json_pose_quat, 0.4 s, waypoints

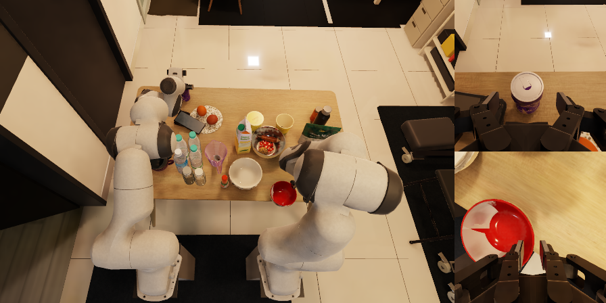R 319 -356 109, -7 13 -99, 49 -86 -15, 22. L 860 212 149, 65 -2 -76, -4 -100 0, 72. Camera -97 -11 1257, 45 -2 -89, 0 -100 2
{"right": {"position": [0.319, -0.356, 0.109], "rotation": [0.074, -0.964, -0.256, 0.018], "gripper": 0.022}, "left": {"position": [0.860, 0.212, 0.149], "rotation": [0.006, 0.938, -0.018, 0.346], "gripper": 0.072}}

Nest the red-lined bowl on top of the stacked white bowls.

{"right": {"position": [0.318, -0.352, 0.078], "rotation": [0.073, -0.963, -0.257, 0.018]}, "left": {"position": [0.861, 0.212, 0.149], "rotation": [0.006, 0.938, -0.018, 0.347]}}
